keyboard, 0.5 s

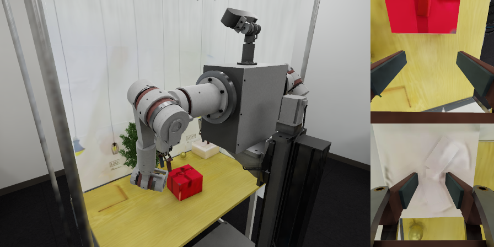R 162 672 1429, 14 98 12, 67 0 -74, 45. L -102 597 919, 15 98 -16, 53 -21 -82, 77. Camera 771, 0 34 94, 100 0 0

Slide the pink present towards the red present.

R> d4 f1 s25 x1
